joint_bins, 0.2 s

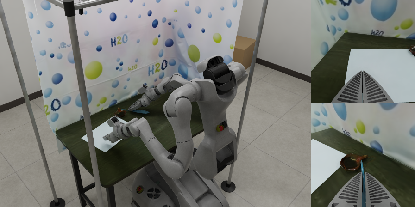R joints -50 -17 -31 -106 18 -62 13, 609 61 26, 55 53 -64, 69 -73 -1, 6. L joints 101 9 -24 -150 -36 71 17, 440 373 48, 75 15 -64, 20 -98 1, 0. Camera -803 1018 1233, 63 -53 -56, -64 -77 0

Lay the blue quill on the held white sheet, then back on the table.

132 128 129 121 134 117 124 0 128 128 128 128 128 128 128 0
